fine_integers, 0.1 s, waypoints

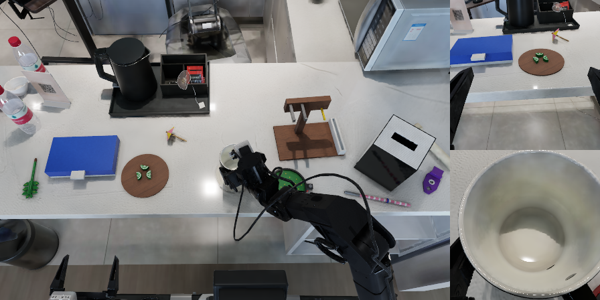R 404 3 101, 71 38 -59, 45 -89 -4, 87. L 119 327 187, 100 -1 -1, -1 -100 -4, 101. Camera 2 28 918, 48 1 -88, 1 -100 0
40374,279,10128,-25413,-5795,-12749,8659,11855,32703,18699,-22101,527,-21950,10100

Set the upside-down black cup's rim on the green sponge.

41279,750,14376,-23840,-2834,-11665,4544,11855,32703,18699,-22101,527,-21949,10100
